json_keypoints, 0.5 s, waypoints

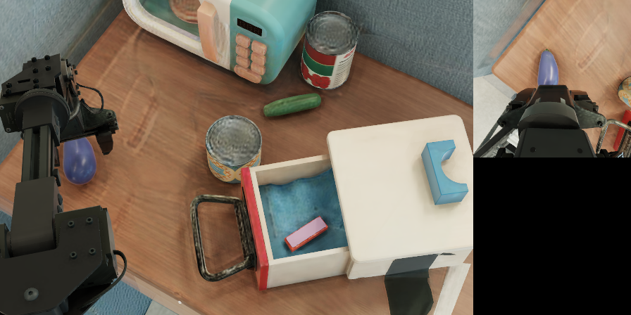R 227 225 75, 1 0 -100, 74 -68 0, 48. Camera 4 -131 853, 36 23 -90, 54 -84 0
{"arm": {"points": [226.7, 225.2, 195.0, 202.2, 248.1, 74.9, 252.5, 202.0, 75.2]}}

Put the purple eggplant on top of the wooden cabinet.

{"arm": {"points": [225.9, 233.1, 187.2, 200.8, 256.1, 67.0, 253.3, 210.8, 67.3]}}
